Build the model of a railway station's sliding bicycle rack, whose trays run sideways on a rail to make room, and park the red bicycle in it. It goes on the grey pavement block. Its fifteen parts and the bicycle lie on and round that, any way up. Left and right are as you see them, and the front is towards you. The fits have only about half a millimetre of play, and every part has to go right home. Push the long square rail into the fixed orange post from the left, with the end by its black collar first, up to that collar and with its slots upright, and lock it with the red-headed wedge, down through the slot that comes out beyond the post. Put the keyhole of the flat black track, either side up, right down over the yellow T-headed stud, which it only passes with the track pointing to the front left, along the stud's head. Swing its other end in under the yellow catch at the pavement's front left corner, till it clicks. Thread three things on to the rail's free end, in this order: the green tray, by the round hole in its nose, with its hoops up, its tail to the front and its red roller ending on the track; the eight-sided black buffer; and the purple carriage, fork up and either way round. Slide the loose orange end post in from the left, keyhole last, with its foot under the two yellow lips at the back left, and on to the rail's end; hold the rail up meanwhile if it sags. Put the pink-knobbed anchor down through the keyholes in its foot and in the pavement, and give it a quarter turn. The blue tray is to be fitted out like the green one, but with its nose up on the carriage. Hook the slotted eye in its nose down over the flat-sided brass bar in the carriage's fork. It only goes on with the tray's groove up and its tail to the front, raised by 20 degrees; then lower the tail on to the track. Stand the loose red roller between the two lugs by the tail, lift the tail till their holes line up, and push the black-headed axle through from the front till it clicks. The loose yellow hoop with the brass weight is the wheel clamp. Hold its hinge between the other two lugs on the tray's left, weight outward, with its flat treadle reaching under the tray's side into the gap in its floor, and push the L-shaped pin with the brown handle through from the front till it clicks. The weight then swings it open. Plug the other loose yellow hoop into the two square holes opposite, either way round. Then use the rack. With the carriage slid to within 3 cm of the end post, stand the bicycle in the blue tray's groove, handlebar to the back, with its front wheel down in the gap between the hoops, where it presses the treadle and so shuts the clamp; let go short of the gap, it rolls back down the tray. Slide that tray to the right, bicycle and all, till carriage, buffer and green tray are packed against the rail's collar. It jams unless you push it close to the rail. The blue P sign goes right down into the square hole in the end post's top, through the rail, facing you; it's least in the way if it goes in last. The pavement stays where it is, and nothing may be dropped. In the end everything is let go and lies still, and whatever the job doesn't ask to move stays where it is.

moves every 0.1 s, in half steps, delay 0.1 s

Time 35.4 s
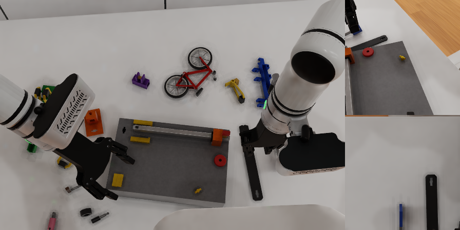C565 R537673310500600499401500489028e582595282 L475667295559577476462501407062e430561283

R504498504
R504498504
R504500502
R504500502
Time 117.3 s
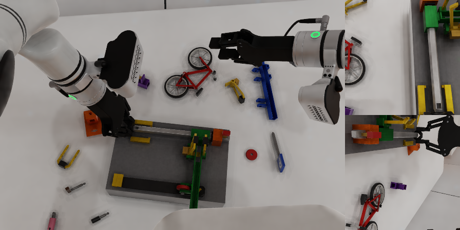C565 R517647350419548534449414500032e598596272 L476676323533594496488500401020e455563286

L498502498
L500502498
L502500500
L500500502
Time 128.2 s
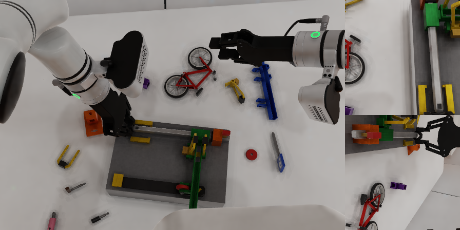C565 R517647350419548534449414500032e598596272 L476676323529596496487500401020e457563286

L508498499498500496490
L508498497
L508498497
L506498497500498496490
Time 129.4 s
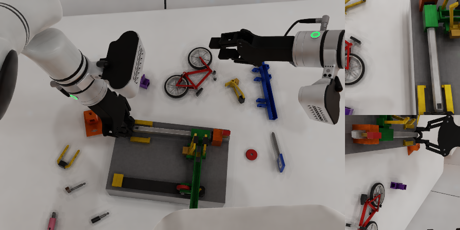C565 R517647350419548534449414500032e598596272 L476676323531595496487500401020e456563286

L504502498
L504500498
L504500500
L504500500
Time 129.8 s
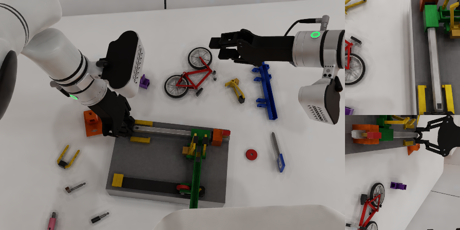C565 R517647350419548534449414500032e598596272 L476676323532595496488500401020e456563286

L504500498
L504500496
L504500496
L504498498
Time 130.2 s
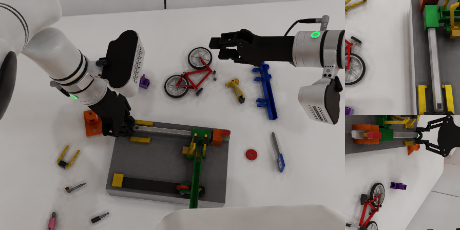C565 R517647350419548534449414500032e598596272 L476676323532595496488500401020e456563286

L504498498
L504498498
L504498498
L504500498
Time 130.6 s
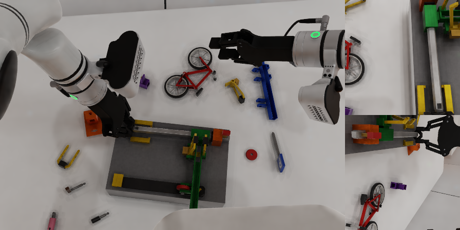C565 R517647350419548534449414500032e598596272 L476676323532595496487500401020e456563286

L504500500
L504500500
L504500498
L504500498
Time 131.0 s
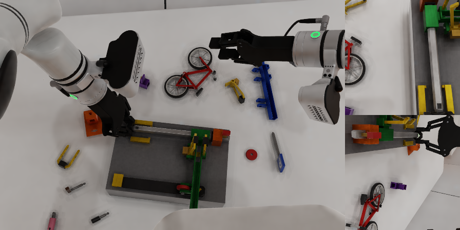C565 R517647350419548534449414500032e598596272 L476676323532595496487500401020e456563286

L504500498
L504500498
L504500498
L504500498
L504500498
L504500496
L504500496
L504500498
L504500500
L504500500
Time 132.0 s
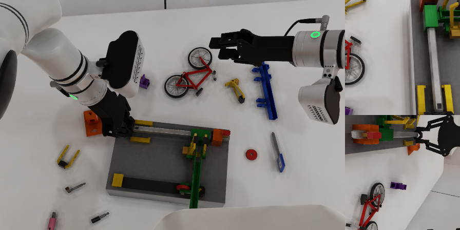C565 R517647350419548534449414500032e598596272 L476676323532595496488500401020e456563286

L504500498
L504500496
L502500498
L498500502
L496500502
L494500501
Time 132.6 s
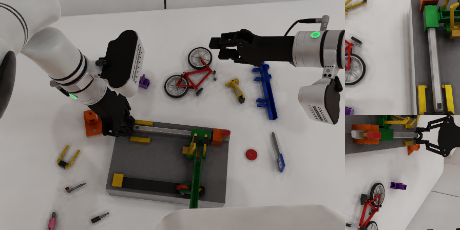C565 R517647350419548534449414500032e598596272 L476676323532595496488500401020e455563286

L496500500
L498498498
hold
hold
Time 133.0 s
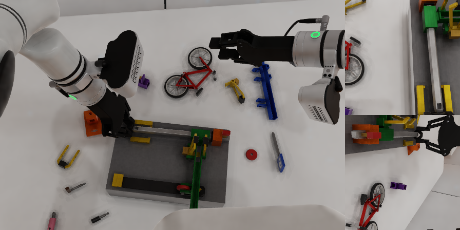C565 R517647350419548534449414500032e598596272 L476676323532594495488500401020e455563286

hold
hold
L488498503
L475498505
L466474500
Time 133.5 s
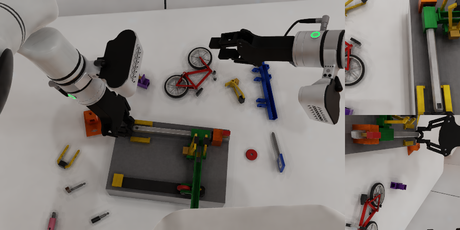C565 R517647350419548534449414500032e598596272 L476675323533594495487500401020e455562286

L458450496
L448470483500500500490
L437504469
L432524459
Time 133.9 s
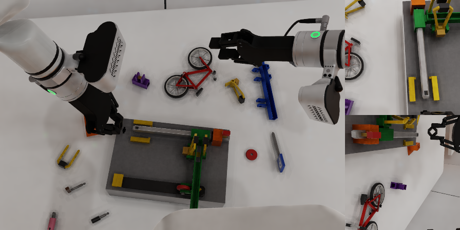C565 R517647350419548534449414500032e598596272 L468670319535593495486500401020e450556286

L439534464500500502490
L443544468
L445548466
L460532478
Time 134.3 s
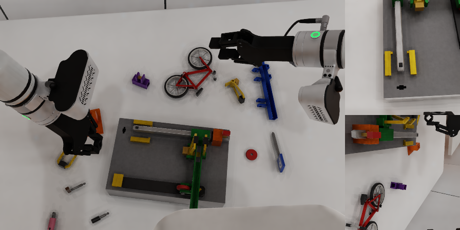C565 R517647350419548534449414500032e598596272 L459677312536593495485500401020e444558286

L473530487
L479534494
L481538492
L483532492
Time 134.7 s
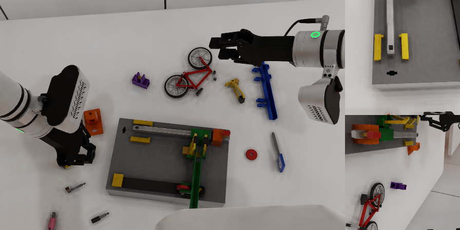C565 R517647350419548534449414500032e598596272 L456683311536593495486500401020e441562286

L485526492
L484518494
L486516495
L488518497
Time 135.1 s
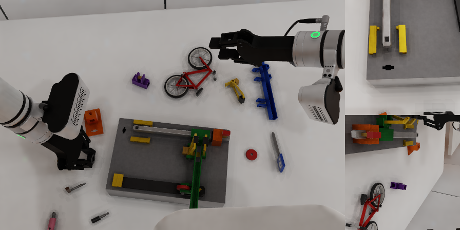C565 R517647350419548534449414500032e598596272 L456686310536593495486500401020e440566285

L488520495
L488520495
L486516497
L486510497
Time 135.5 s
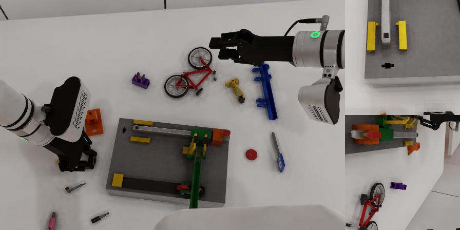C565 R517647350419548534449414500032e598596272 L456688310536593495486500401020e440568285

L486506495
L486506495
L486506495
L486506497
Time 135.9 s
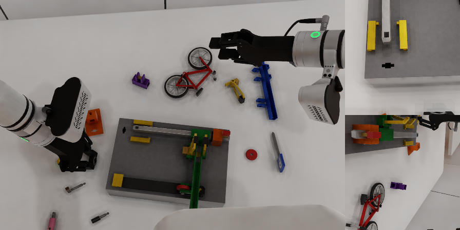C565 R517647350419548534449414500032e598596272 L456689310536593495486500401020e440569285

L490504497
L494502497
L496502498
hold
